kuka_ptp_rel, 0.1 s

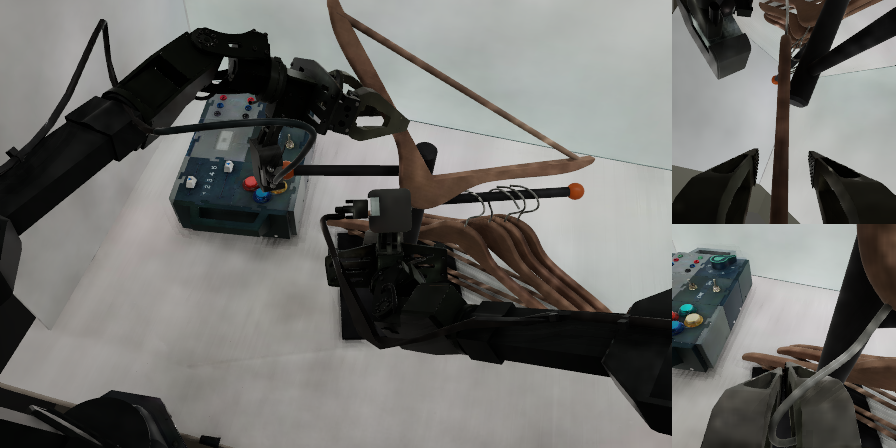R joints 59 7 39 84 -43 -53, 337 4 208, 85 13 -51, 16 -99 2, 0. L joints -17 -7 17 -63 55 -125, 361 11 408, 27 -84 -47, 79 47 -39, 40. Camera -88 5 835, 56 8 -82, 14 -99 0

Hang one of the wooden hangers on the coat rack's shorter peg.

L: GRIP(40.2)
